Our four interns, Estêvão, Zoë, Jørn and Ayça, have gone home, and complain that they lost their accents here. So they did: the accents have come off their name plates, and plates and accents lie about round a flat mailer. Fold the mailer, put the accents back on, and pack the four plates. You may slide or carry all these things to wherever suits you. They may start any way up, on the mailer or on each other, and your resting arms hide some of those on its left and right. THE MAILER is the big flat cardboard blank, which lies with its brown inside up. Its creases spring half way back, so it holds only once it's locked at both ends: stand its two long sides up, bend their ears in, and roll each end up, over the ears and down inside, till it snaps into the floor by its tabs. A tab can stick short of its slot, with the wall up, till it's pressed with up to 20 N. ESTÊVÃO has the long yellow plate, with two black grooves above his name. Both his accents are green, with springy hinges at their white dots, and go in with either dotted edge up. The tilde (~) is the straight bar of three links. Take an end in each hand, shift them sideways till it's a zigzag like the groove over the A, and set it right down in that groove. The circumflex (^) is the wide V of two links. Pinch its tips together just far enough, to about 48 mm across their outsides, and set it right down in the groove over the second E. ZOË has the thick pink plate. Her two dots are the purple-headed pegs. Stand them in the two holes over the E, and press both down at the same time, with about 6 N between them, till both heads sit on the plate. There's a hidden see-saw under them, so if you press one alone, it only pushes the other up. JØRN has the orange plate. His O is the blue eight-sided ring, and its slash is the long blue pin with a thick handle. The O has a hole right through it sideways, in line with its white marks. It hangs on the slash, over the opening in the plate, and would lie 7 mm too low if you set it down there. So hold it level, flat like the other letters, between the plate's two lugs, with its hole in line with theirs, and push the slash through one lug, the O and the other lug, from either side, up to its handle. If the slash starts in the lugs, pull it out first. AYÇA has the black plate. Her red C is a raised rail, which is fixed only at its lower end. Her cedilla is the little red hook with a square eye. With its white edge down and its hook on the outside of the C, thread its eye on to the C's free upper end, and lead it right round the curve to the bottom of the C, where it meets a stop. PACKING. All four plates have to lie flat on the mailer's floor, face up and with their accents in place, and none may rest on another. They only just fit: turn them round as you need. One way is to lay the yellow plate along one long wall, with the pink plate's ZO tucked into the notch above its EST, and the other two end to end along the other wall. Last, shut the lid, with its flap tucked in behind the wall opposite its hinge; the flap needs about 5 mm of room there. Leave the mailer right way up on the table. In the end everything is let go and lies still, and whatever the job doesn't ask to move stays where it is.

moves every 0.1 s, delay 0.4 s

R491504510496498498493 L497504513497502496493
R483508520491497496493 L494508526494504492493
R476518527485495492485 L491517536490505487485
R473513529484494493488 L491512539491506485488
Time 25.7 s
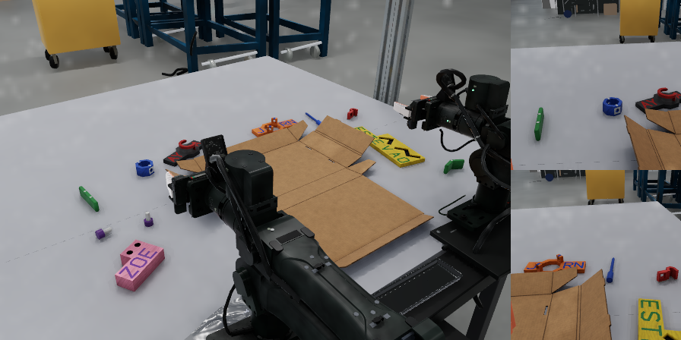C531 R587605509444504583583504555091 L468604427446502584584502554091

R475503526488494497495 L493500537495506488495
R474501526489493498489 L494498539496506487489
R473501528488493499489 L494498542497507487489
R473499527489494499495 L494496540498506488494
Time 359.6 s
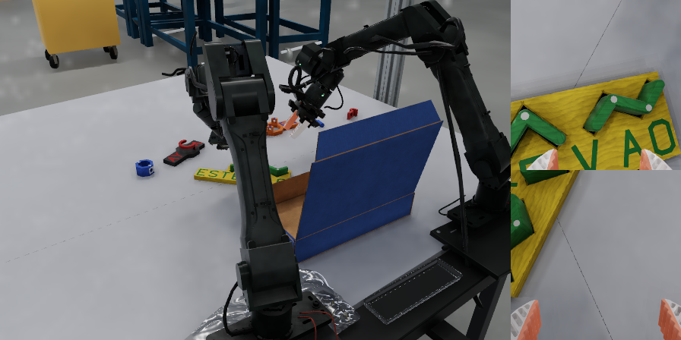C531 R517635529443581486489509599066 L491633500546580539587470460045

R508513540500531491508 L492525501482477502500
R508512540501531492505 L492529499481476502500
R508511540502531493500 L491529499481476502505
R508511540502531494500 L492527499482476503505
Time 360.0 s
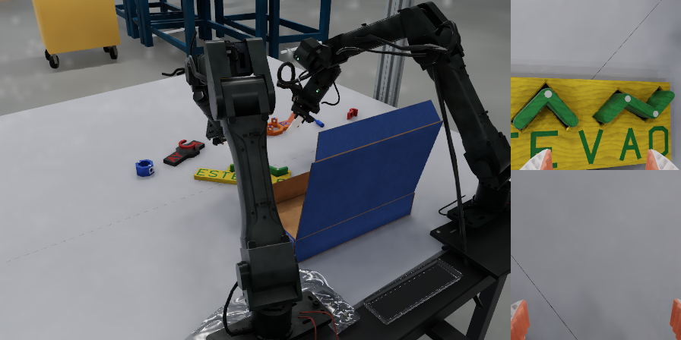C531 R518636539447585499512509599077 L489630500539584538592466481050

R508510541503531495500 L491526500483476503505
R508510541503532496500 L491527499483476504500
R508509541504532496500 L491527499484475504500
R509509541504532497500 L490527499484475505500
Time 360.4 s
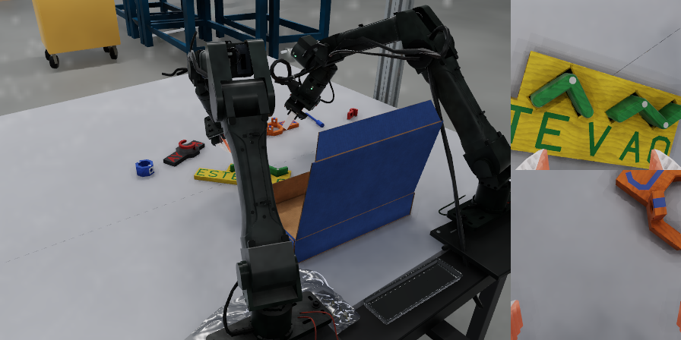C531 R519637549453587513538507592083 L486631501531589533593464508054

R510511540504532498500 L490527499485475505500
R511514539504531498500 L490527499486475506500
R510513529503524498500 L493526498488482505500
R510513522503520498500 L493526498488482505505
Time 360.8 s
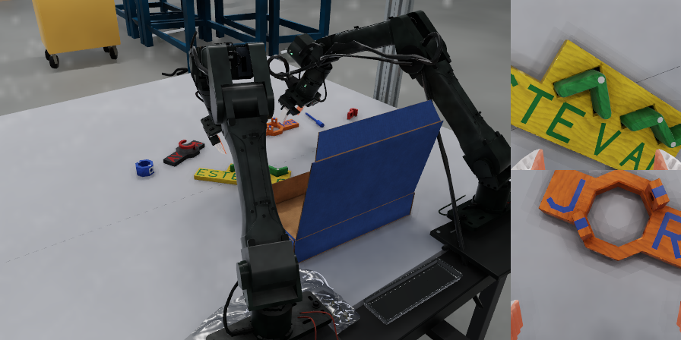C531 R519638560460588526561505579083 L483631501523593529588468535057

R509511520504517498500 L492526498488480506505
R507508517504513499500 L491526498488477507500
R506508513503510498500 L490527498488475507500
R506507509502507498500 L490526498488475508500
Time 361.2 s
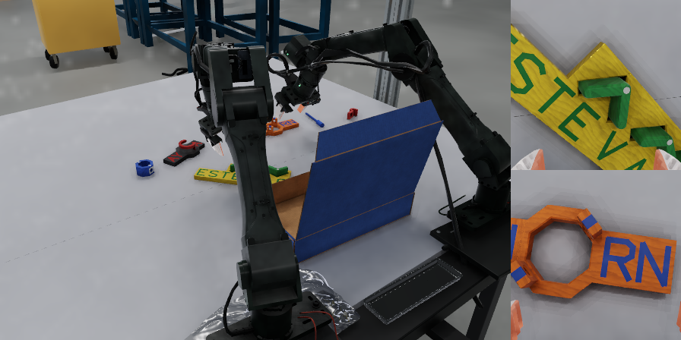C531 R520640569467587537578503562083 L481632502516596524578473556058

R505507508502506498500 L489527498488474508500
R505507507502505498500 L489527498489474509500
R505507507502505497500 L489527499490474510500
R505508507502505497500 L491526498491482508500
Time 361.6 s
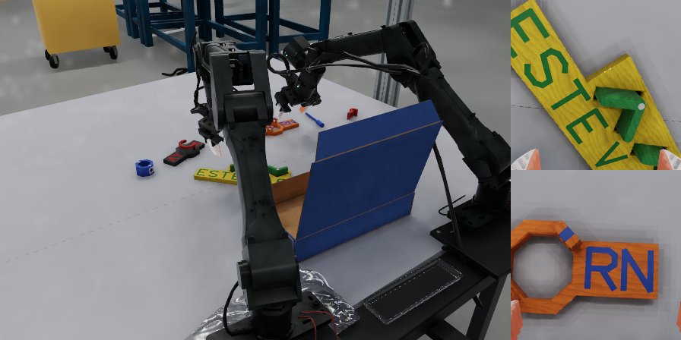C531 R521641572470586541583503555083 L478633502507598519562481576061

R505507507502505497500 L492527498492483508500
R505508506501504497500 L492528497492483509500
R504507506501504498500 L493528497492485508500
R505508505501504497500 L494528497493487508500
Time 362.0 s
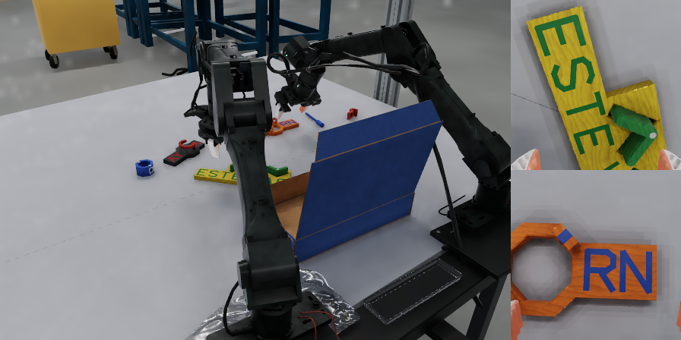C531 R521641572470586542584503554083 L475634502498599513543488590061

R505508505501504497500 L495527497493489507500
R505508505501504497500 L496525495493493506500
R505508506501504498500 L498524497494496505500
R505508506501504498500 L499524496493499505500
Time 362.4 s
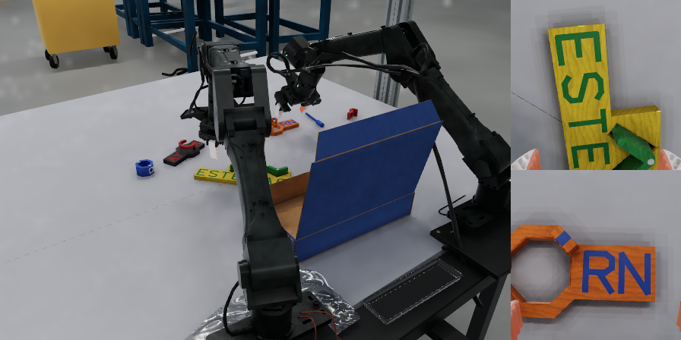C531 R521641572470586542584502554083 L473635503493599511528492595061

R505508505501504497500 L500524495493500504500
R504508505501504497500 L500524496493500504500
R504508505501504498500 L501524495493501504500
R504508505501504498500 L500524496493501504500
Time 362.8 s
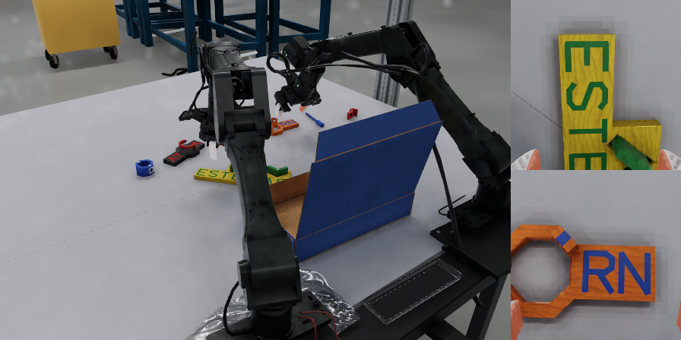C531 R521641572470586542584502554083 L472635503490599510522492597061

R505508504501504497500 L501525495493501504500
R505508505501504497500 L500525496493501504500
R504508505501504497500 L501525494493501504500
R504508505501504498500 L501525495493501504500
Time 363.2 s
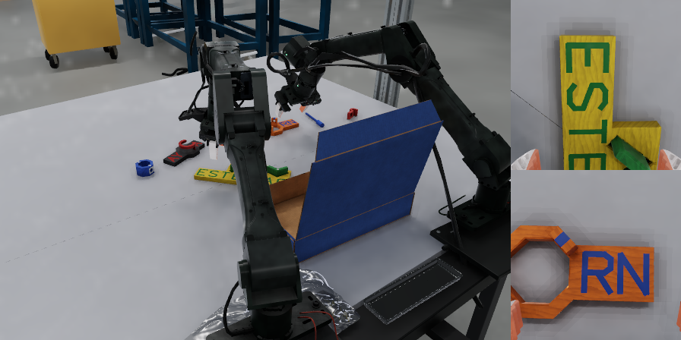C531 R521641572471586542584502554083 L472635503490599510522492597061

R504508505501504498500 L501525494493501504500
R505509504501504497500 L501525494493501504500
R500500500500500500500 L500500500500500500500
L500500500
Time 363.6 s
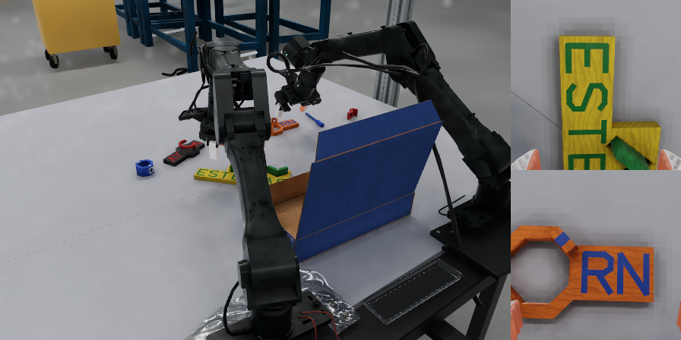C531 R521641573471586542584502554083 L472635503490599510521492597061

hold
R502500501
R503503503501502498500
R505507505502504497500
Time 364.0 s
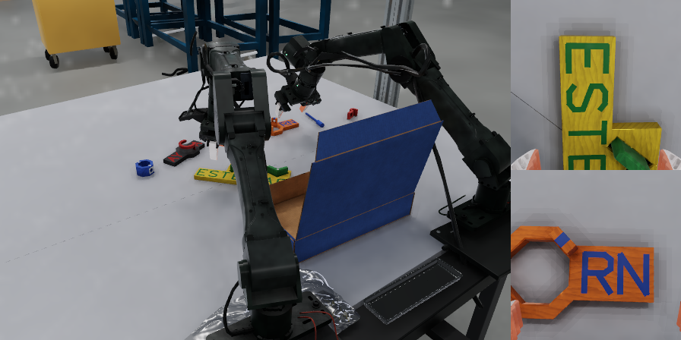C531 R521641572470586542584503554083 L472636503490599510521492597061

R507509506502505497500
R506509505502505497500
R506509505502504497500
R506509504501504497500 L499501499
R506510503501504497500 L499501498
R506510503501504497500 L499501499
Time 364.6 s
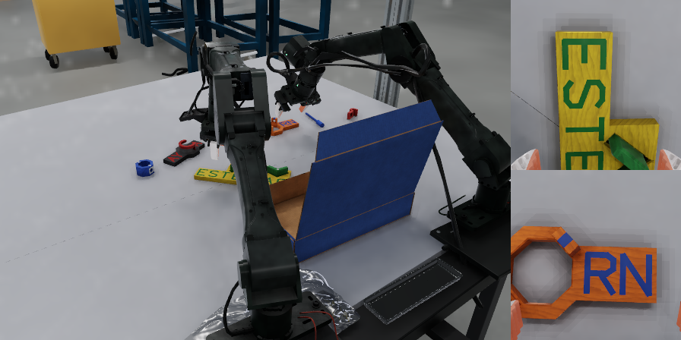C531 R521640573470586542584503554083 L473636503491599511522491597061

R506510503500504497500 L499501498
R506510503500504497500
R506510503500504497500 L500501499
R506510503500504497500
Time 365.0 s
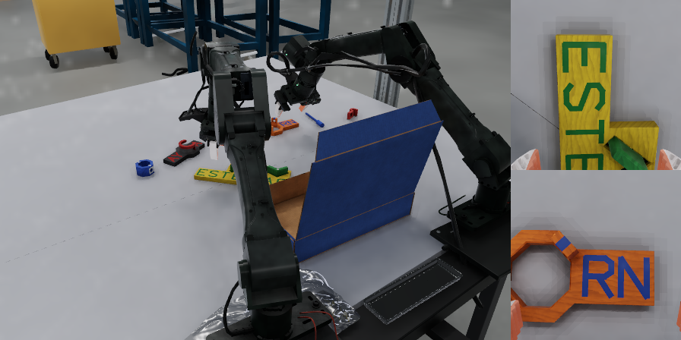C531 R521640573470585543584503554083 L472636503491599510521492597061

R506510503500504497500
R506510503500504497500
R506510503501503497500
R505509502501503497500
R503506502
R502506501
R502506501
R501505500
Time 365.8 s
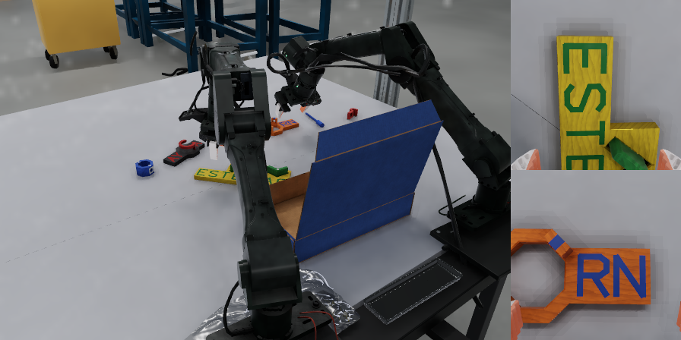C531 R522641573472586543585501552083 L472636503490599510521492597062

R501505500
R501504500
R501505500
R501504500
